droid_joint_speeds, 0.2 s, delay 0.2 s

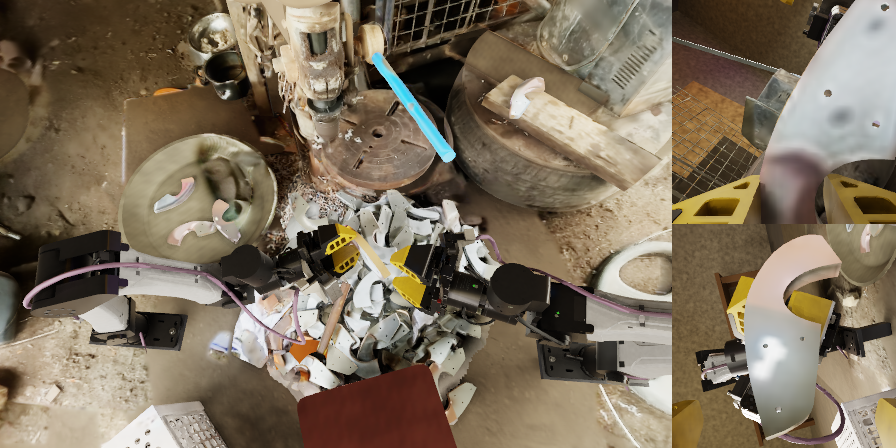R joints 79 79 48 19 7 100, 99 -66 406, 30 93 -20, -20 -15 -97, 77. L joints -75 106 48 67 -7 57, 152 15 391, 37 -91 17, -47 -35 -81, 26. Camera -81 0 1021, 39 7 -92, 7 -100 -4

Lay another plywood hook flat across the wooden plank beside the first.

[-0.01, 0.14, 0.07, 0.04, 0.00, 0.01, 0.17, 0.00, 0.00, 0.00, 0.00, 0.00, 0.00, 1.00]
